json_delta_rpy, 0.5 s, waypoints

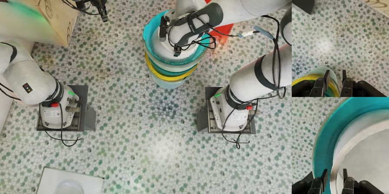R 230 -155 520, -15 2 -99, 98 -10 -15, 33. L 367 199 600, 0 0 -100, 93 36 0, 28. Camera -274 -15 1457, 27 1 -96, 1 -100 0

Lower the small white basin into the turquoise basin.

{"right": {"position": {"x": 12.1, "y": -2.3, "z": 117.7}, "rotation": {"roll": 0.2, "pitch": 0.3, "yaw": 0.1}, "grip": 0.37}, "left": {"position": {"x": 0.2, "y": 0.2, "z": -0.1}, "rotation": {"roll": 0.1, "pitch": 0.1, "yaw": 0.0}}}
